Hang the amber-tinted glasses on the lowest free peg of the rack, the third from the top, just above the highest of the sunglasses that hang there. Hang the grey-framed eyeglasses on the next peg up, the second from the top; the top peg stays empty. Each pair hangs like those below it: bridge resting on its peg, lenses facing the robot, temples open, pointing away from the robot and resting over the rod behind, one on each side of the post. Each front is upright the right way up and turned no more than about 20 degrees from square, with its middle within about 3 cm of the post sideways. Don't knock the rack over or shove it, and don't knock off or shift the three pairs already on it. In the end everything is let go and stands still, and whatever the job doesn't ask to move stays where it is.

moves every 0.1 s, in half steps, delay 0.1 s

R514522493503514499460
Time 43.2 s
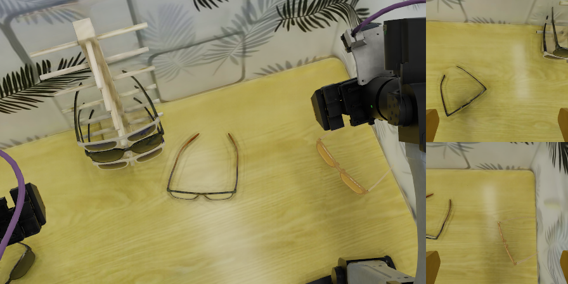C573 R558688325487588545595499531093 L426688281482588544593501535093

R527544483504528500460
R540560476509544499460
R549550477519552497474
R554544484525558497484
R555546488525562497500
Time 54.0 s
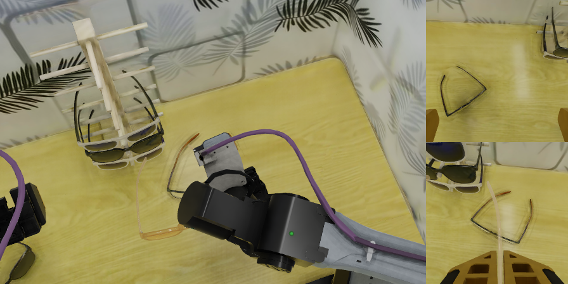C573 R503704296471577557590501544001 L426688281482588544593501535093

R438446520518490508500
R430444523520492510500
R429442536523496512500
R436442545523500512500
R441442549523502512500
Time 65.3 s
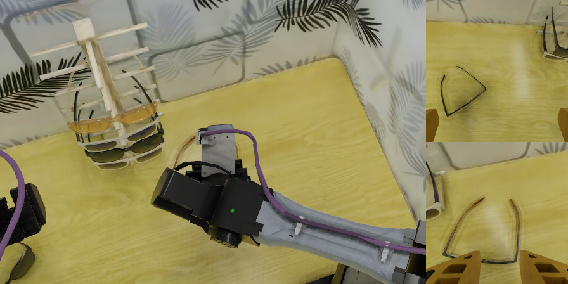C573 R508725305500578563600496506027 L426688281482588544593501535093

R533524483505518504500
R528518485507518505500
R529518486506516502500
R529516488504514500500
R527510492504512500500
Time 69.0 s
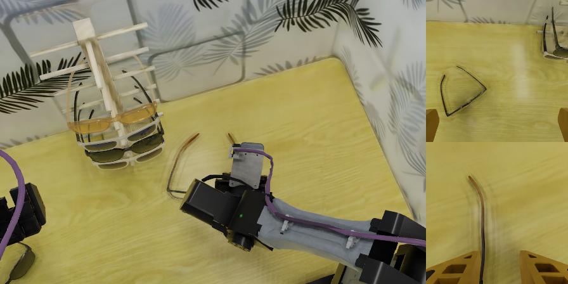C573 R520750309511577563599494490027 L426688281482588544593501535093

R474530526498494510500
R476528522499494508500
R476526521499496508500
R476522516497496507500
R478522517497496507500
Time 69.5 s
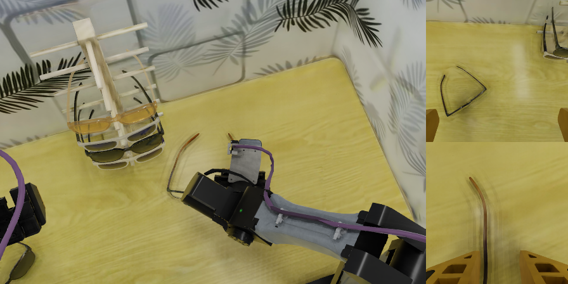C573 R519753312509577563600495491027 L426688281482588544593501535093

R480522518497496507500
R482522518497496507500
R483518515497498507500
R480514511499498508500
R481514509499496508500
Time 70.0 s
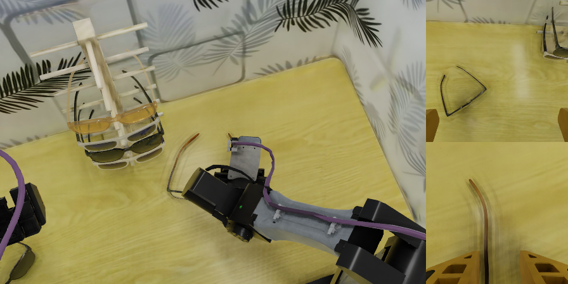C573 R519755313509577563600495491027 L426688281482588544593501535093

R482514508498496506500
R482514508498498506500
R484510507498498506500
R486502507500498506500
R489496506
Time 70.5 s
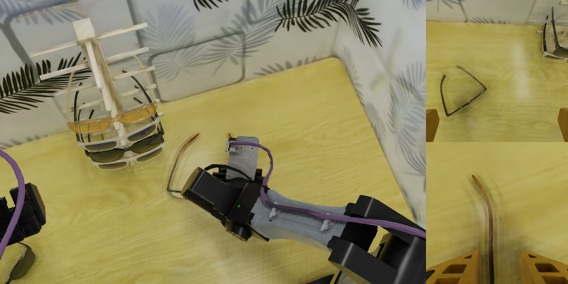C573 R517757314507578562600497493027 L426688281482588544593501535093

R492496503
R497498501
hold
hold
hold
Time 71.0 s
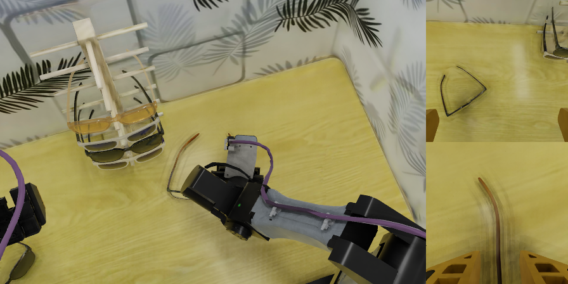C573 R517757314505578563600498493027 L426688281482588544593501535093

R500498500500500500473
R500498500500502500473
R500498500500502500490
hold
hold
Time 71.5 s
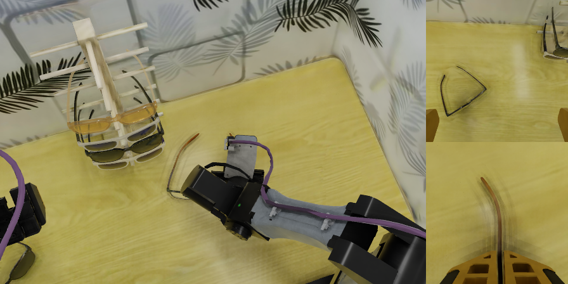C573 R517757314505578563600498493002 L426688281482588544593501535093

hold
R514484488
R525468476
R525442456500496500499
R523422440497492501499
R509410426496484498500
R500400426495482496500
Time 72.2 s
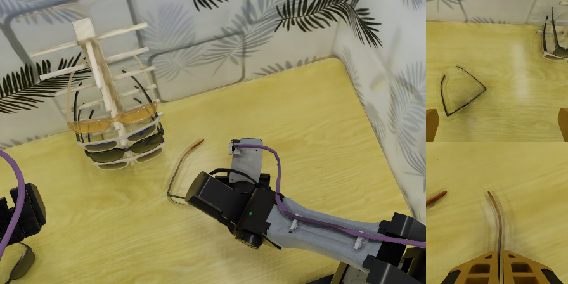C573 R518746308500577563600502498000 L426688281482588544593501535093

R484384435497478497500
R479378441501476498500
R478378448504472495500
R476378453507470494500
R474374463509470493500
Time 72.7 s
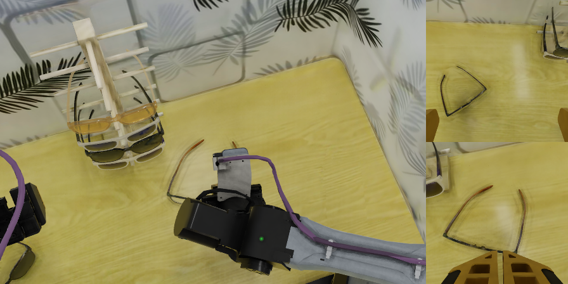C573 R507722297484576563598506517000 L426688281482588544593501535093

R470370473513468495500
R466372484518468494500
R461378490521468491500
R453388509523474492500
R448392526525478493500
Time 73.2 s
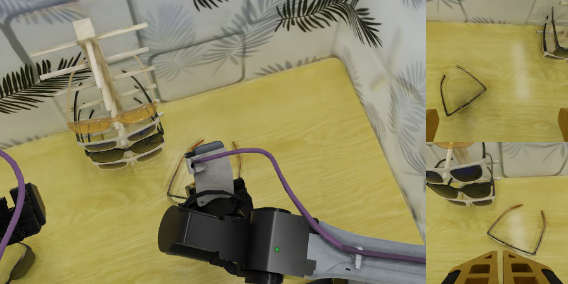C573 R496695293468570564593510536000 L426688281482588544593501535093

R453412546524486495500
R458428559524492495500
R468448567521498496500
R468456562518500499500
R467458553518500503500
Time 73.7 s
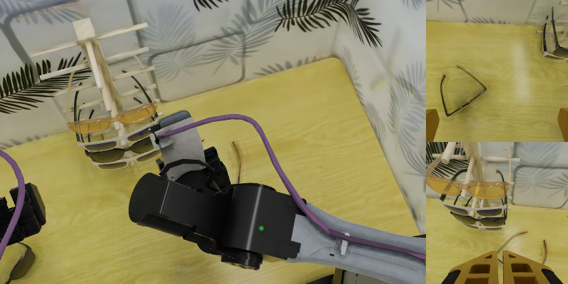C573 R488683303467565569591503541000 L426688281482588544593501535093

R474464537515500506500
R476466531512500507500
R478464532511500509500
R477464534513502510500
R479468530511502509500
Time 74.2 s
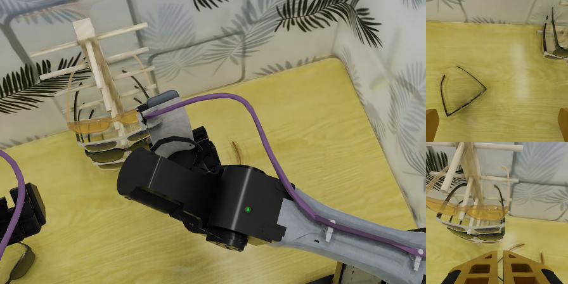C573 R486681309468562572592501540000 L426688281482588544593501535093

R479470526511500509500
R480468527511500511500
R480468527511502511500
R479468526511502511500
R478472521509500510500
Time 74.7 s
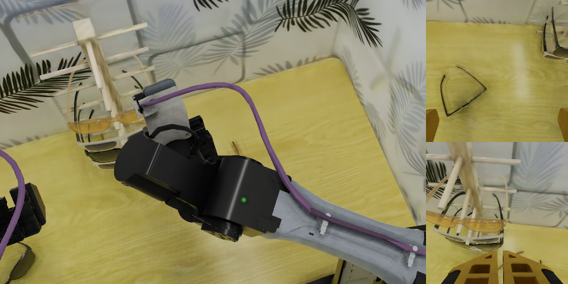C573 R484679312468560573592501540000 L426688281482588544593501535093

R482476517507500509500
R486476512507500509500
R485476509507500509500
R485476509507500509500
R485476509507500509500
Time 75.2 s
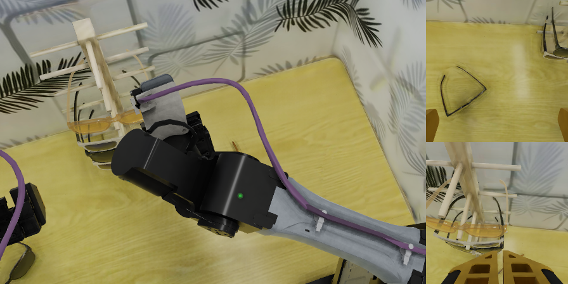C573 R484679313468559574592501539000 L426688281482588544593501535093

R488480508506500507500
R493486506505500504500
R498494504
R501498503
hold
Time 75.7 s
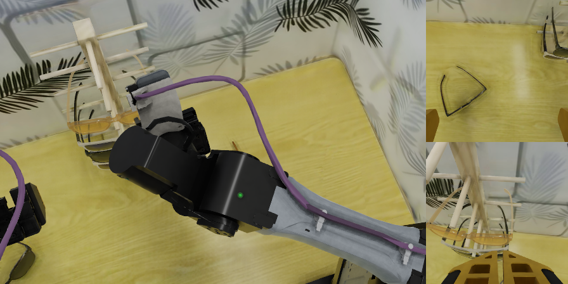C573 R482676314465556575592503540000 L426688281482588544593501535093

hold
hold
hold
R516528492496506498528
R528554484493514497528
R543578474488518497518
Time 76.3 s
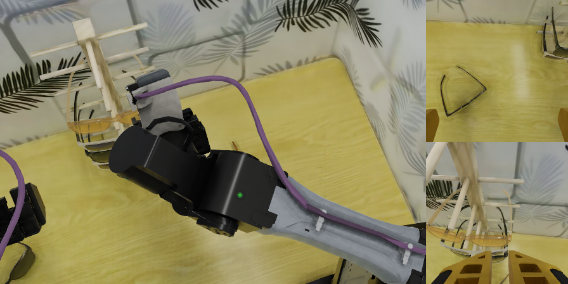C573 R483679314468557576593501538027 L426688281482588544593501535093

R540556476489516500500
R543546470491518505500
R548548468491520507500
R557570463488524504500
R547554470490520502500
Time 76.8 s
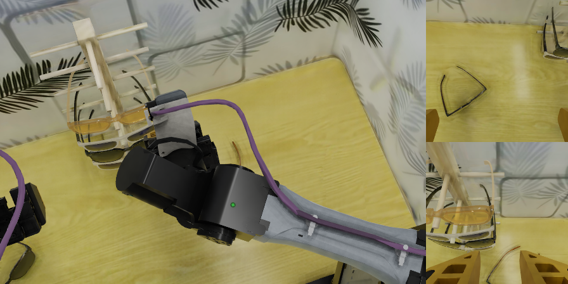C573 R489692311478562575596501528027 L426688281482588544593501535093

R547556470488520502500
R555562466489522500500
R565578462486524497500
R555560466489520495500
R557560467489520495500
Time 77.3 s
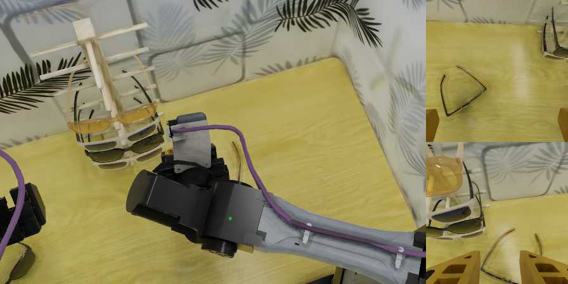C573 R495704307486567573599503517027 L426688281482588544593501535093

R561564467489522495500
R572582463486524492500
R563562468490520494500
R563560468490520494500
R565562464490522494500
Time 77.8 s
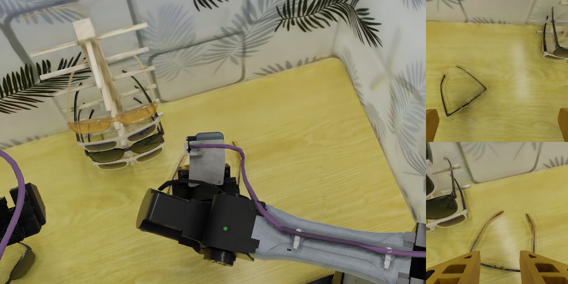C573 R501716303494570571600504505027 L426688281482588544593501535093

R570572462488522493500
R563560468489520491500
R560554471489518491500
R553546470490516494500
R556550469489514491500
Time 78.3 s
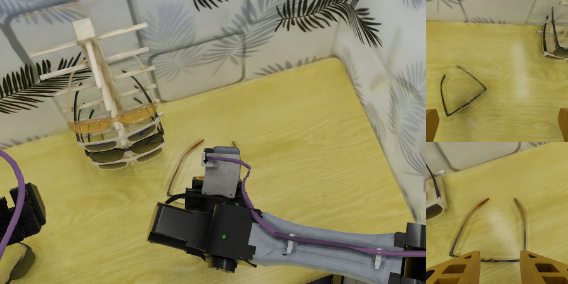C573 R507725300501573568600503494027 L426688281482588544593501535093

R552546469489512491500
R546538472489510491500
R542534472489508491500
R539532473489508491500
R541532474489506489500
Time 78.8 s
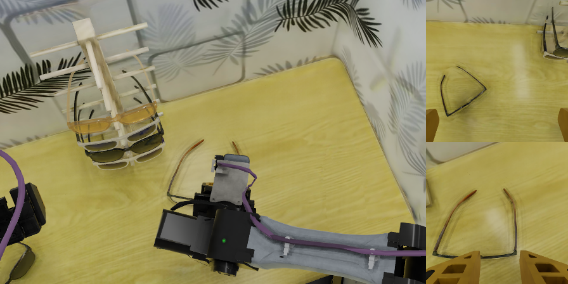C573 R510730299505575566599503489027 L426688281482588544593501535093

R541534474489506489500
R541536474489506489500
R537530474491504490500
R533522477491504490500
R530518480493502491500
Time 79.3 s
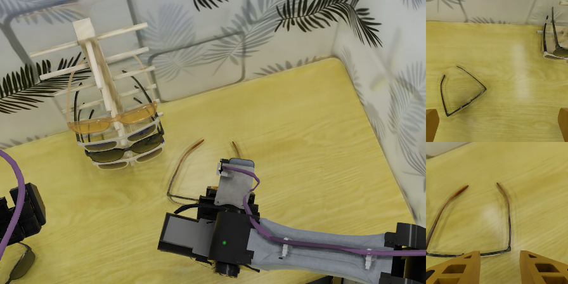C573 R512733297507576565599502487027 L426688281482588544593501535093

R529516482493502491500
R529518482491502490500
R529516482491502490500
R528514484493502491500
R525508487495502491500
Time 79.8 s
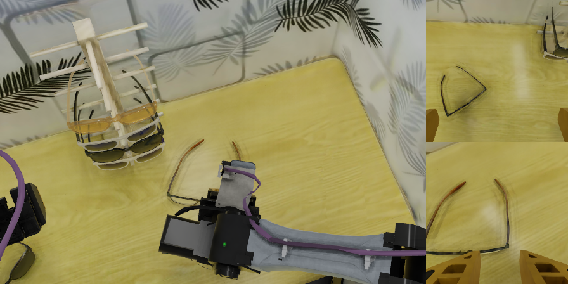C573 R513735296508577563599501486027 L426688281482588544593501535093

R519504491497500492500
R512498496
R507496499
R504496502
hold
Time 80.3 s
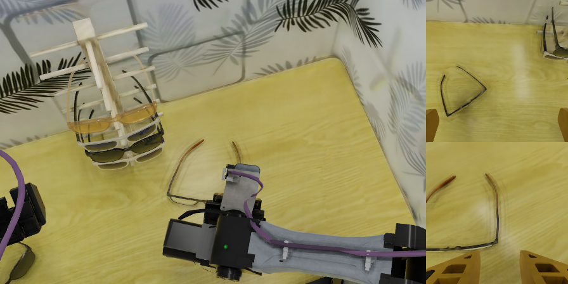C573 R516735295511578562599498485027 L426688281482588544593501535093

hold
hold
R501524520
R502548538
R497550540
R484552550501498507500
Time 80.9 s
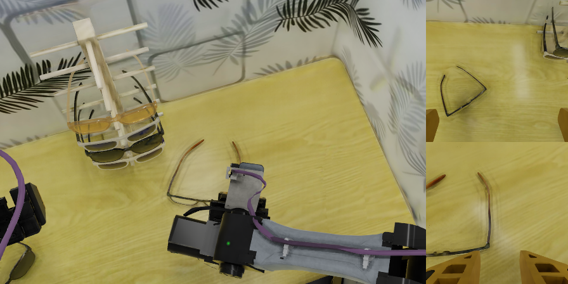C573 R520740298515578561598494484027 L426688281482588544593501535093

R470552551502494510500
R471554549501494507500
R472550542501494507500
R469542539502494510500
R472536536503494508500
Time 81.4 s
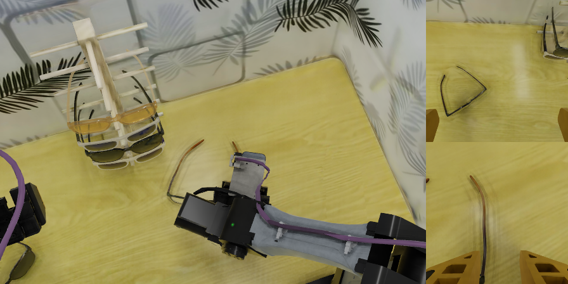C573 R520749304514578561599495484027 L426688281482588544593501535093

R476532531503494508500
R475526529503494508500
R479524526503496508500
R479522526502496505500
R481518520
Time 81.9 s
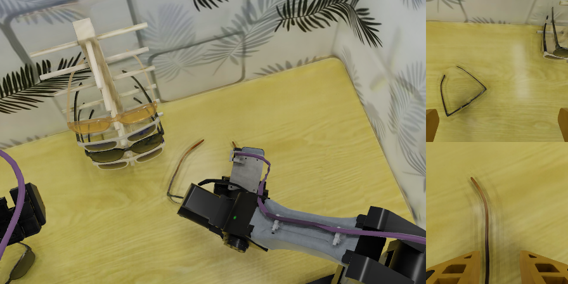C573 R519753307512578561599496485027 L426688281482588544593501535093

R481518520
R483520521
R485520520
R486516518
R483512515502498505500
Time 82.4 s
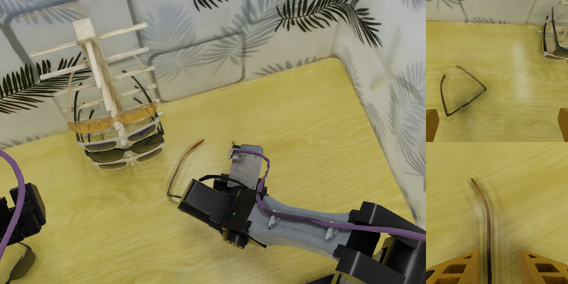C573 R519755309512579561599496486027 L426688281482588544593501535093

R484510513502498505500
R486510512
R486510512
R487508510
R489504506
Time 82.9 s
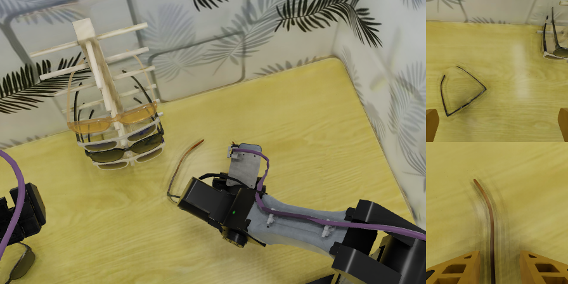C573 R518756310511579561599496486027 L426688281482588544593501535093

R494500504
R497498503
hold
hold
hold
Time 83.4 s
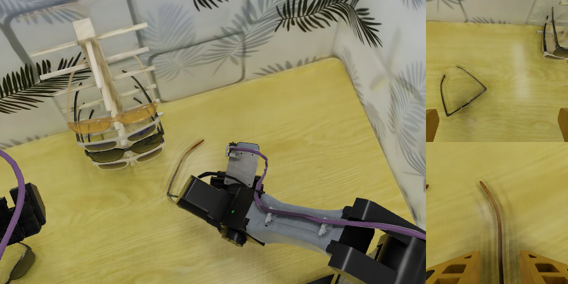C573 R517756310510578562599498487027 L426688281482588544593501535093

R501500498500500500473
R500500500500500500473
R502500501500502500490
hold
hold
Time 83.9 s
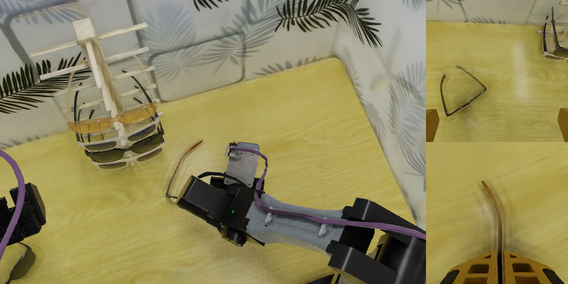C573 R517756311510578562599498487001 L426688281482588544593501535093

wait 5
R514484488
R525470476
R521440461500494500499
R512416449502488501499
R491394442503480499499
R478378443503476499499
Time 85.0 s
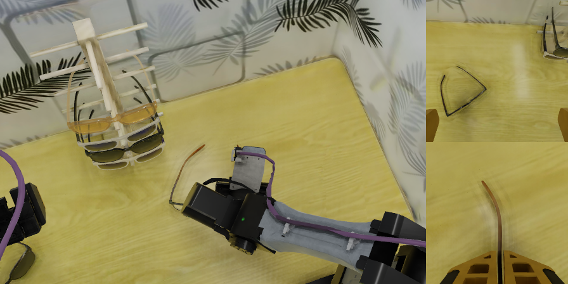C573 R519748304506578562600499492001 L426688281482588544593501535093

R465364453506472500499
R466360456509470499499
R469360461510468498499
R470360468513466495499
R467356475515464495499
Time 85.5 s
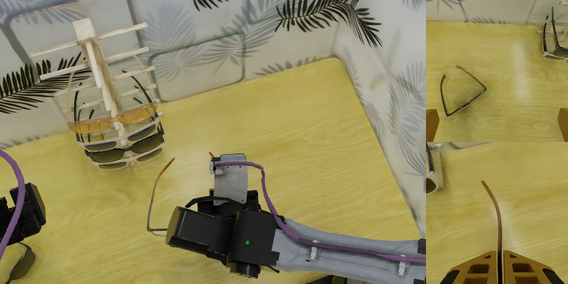C573 R507723296490577563599503512001 L426688281482588544593501535093

R467356480519464497499
R464354487520464498499
R460358492522464498499
R455366510524468499499
R449374524525472497499
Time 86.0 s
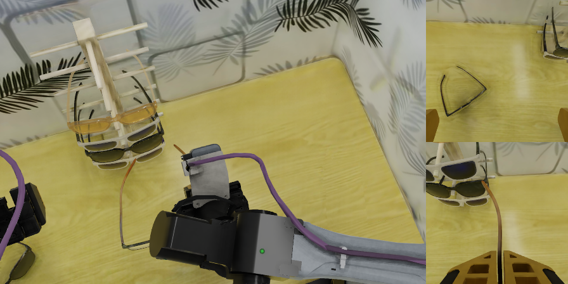C573 R496697293473570566594506533001 L426688281482588544593501535093

R451394545525480497499
R454408559524486499499
R464428567522494500499
R464434561519494506499
R463438552518494509499
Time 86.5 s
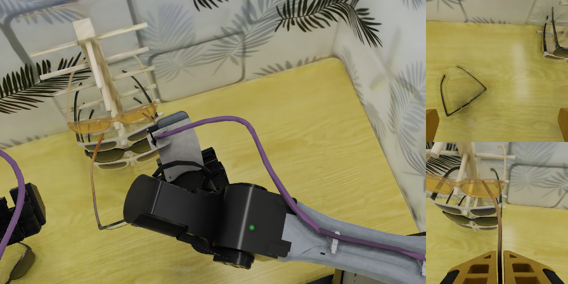C573 R489685304471565571592498539001 L426688281482588544593501535093

R472446532514494512499
R470448526512494514499
R470450525511496515499
R471448527510496517499
R473452523510496517499
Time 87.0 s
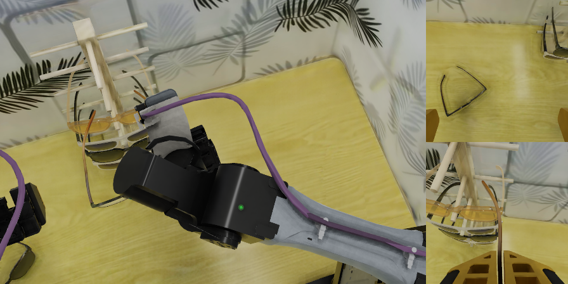C573 R486682310472562573592496539001 L426688281482588544593501535093

R475452520510496517499
R473452519510496517499
R473452519508496516499
R475452520508496516499
R477454514508496516499
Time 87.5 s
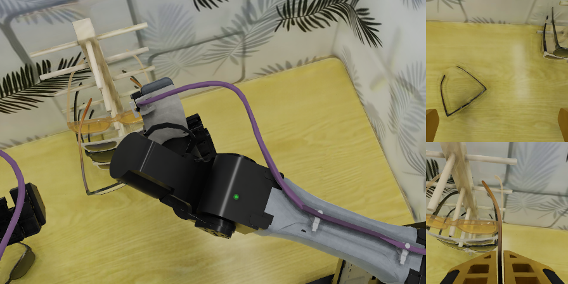C573 R485681314472561574592496538001 L426688281482588544593501536093

R479456509508496516499
R479458504508494516499
R480460502507494516499
R481460503507496516499
R481460503507496516499
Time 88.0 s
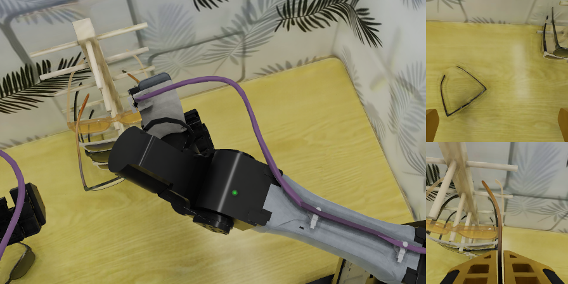C573 R484680314471560575592496539001 L426688281482588544593501535093

R484466502505496513499
R488478502504498510499
R496490500
R498496499
hold
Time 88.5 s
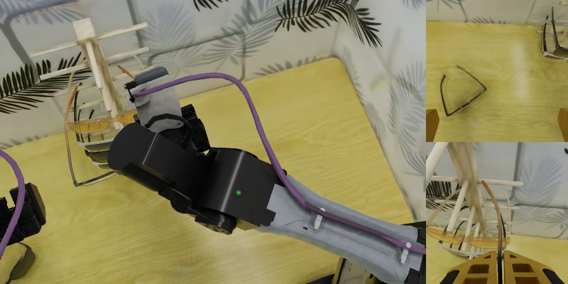C573 R482675315466555576592501540001 L426688281482588544593501535093

hold
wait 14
R499496523499500502499
R494494545498498504499
R492492544
R481490546
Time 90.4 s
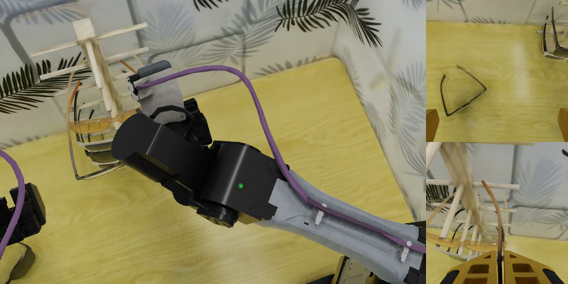C573 R484676320467556576592502538001 L426688281482588544593501536093

R468492541
R464492546
R469498543
R471496538502500501499
R473494530
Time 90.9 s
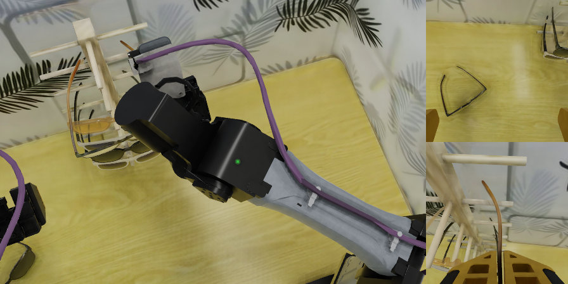C573 R482675326467556575592503539001 L426688281482588544593501535093

R474492531
R479498530502502501499
R479498530
R477498529502502501499
R480500527
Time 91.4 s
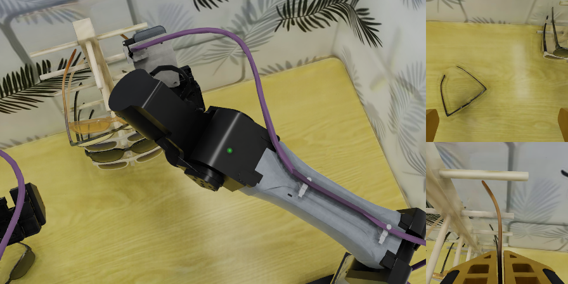C573 R480675329467556576593503538001 L426688281482588544593501535093

R483500521
R485500515
R483500515
R483500515
R483500515
R486502512
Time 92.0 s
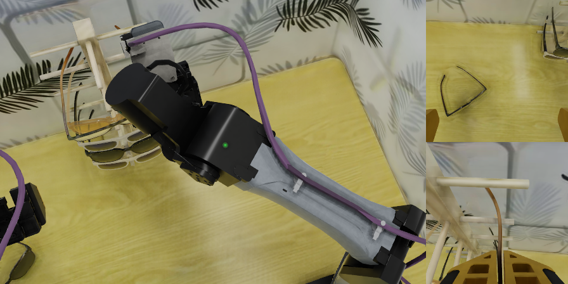C573 R479675331468556577593503537001 L426688281482588544593501536093

R491500507
R497496503
R497494501
hold
hold
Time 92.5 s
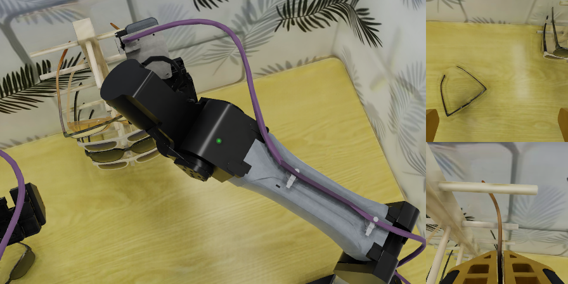C573 R478675332467555577593503538001 L426688281482588544593501536093

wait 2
R499502508498502499499
R496502516496502498499
R495506522494500498499
R498516521492500494499
R499524517489498491499
